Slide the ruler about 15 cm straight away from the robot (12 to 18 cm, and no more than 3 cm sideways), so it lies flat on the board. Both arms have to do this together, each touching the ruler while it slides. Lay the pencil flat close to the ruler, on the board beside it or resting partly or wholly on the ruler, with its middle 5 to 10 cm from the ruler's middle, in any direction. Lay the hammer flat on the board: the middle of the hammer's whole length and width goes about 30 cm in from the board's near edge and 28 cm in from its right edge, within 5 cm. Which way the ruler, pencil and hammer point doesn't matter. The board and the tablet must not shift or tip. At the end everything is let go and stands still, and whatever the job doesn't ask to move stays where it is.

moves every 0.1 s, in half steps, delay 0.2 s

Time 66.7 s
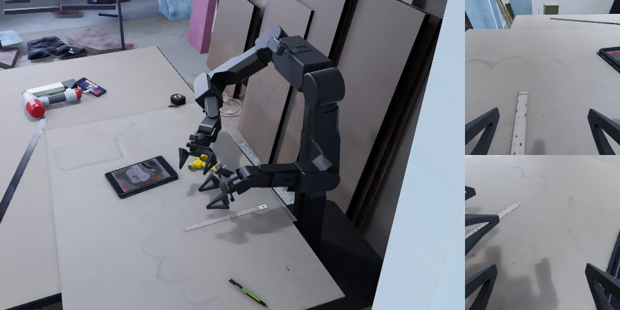C534 R463778633468556424408501540099e470737743 L476780594410533470468499595099e593781624

R490498505
R492498505
R492498505
R492500505
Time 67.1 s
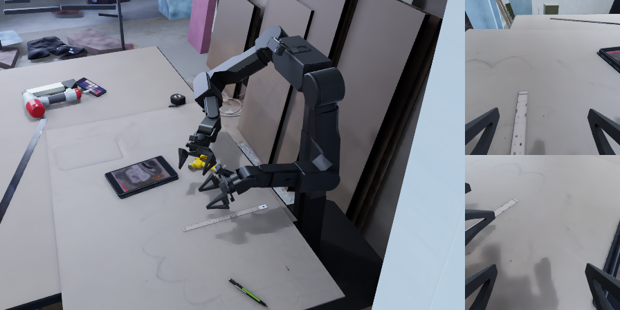C534 R463778633467556424408501540099e469736743 L476780594410533470468499595099e593781624

R495502502
R497502501
hold
hold
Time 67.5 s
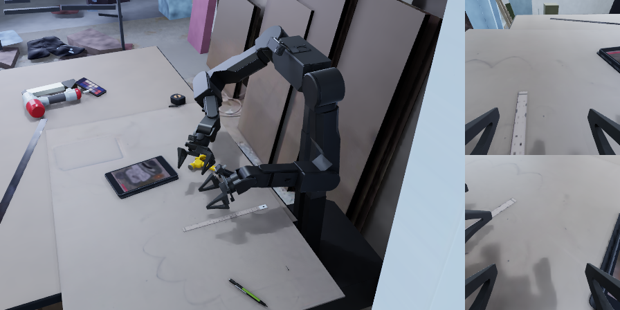C534 R462778634466556424409500541099e469736744 L476780594410533470468499595099e593781624

hold
R507502481500496500460 L522504504501500496460
R516506463497494501460 L543510510503498492460
R528506442497494501460 L564510513503496491465
R542506426496490500460 L571506511504496489486
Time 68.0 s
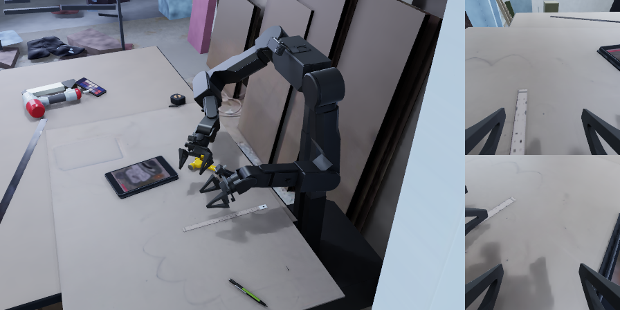C534 R461779633466557425409499541064e469736741 L479782596412536470468499595064e596780625

R543506424496490500460 L569500510502496490500
R534510431497492501467 L569498510503496492500
R533510433497492503487 L569502510503496491500
R536508430495492502500 L571502509503496491500
